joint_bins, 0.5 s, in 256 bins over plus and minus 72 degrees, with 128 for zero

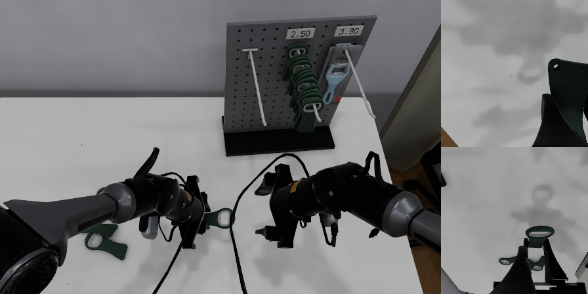R joints 34 90 -56 20 37 110, 271 -67 197, 19 40 -90, -98 3 -19, 68. L joints -36 108 -57 -18 25 -106, 296 51 101, 15 -34 -93, 98 -4 18, 31. Camera 7 23 844, 53 -1 -84, -1 -100 1

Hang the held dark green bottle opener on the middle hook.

128 128 128 128 128 128 173 128 128 128 129 128 128 43
